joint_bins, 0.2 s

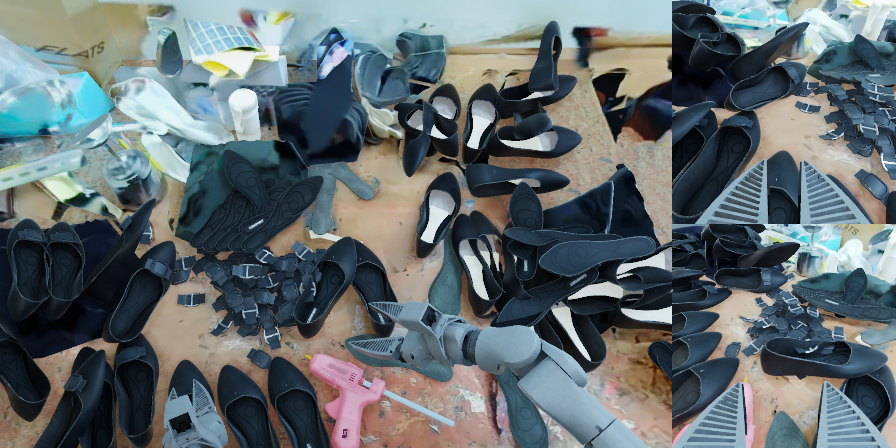R joints -93 -73 7 -130 47 -31 31, 423 -116 147, 37 69 -62, 88 -47 1, 77. L joints 132 -3 26 -163 -1 46 42, 306 227 130, 71 30 -64, 39 -92 -1, 30. Camera 24 -43 1277, 49 -1 -87, -2 -100 1

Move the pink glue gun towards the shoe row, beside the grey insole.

125 134 131 133 126 135 132 167 128 128 128 128 128 128 128 65
